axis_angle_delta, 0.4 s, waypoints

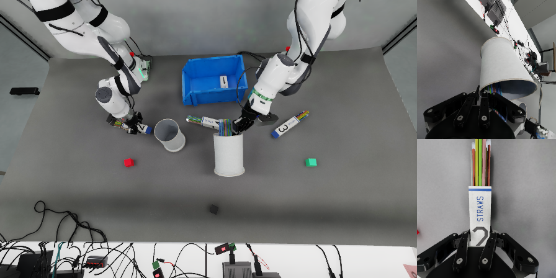R 398 -417 23, 0 0 -100, -97 24 0, 42. L 520 132 218, 45 -41 -80, 34 -75 57, 9. Camera 801 35 941, -34 -4 -94, 0 100 -4

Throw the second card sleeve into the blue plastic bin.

right position: -3.6 8.6 9.0; rotation: 0.31 0.59 -0.75 0.2; gripper: 0.2
left position: 0.1 -0.4 -0.1; rotation: -0.71 -0.13 0.70 0.3; gripper: 0.0
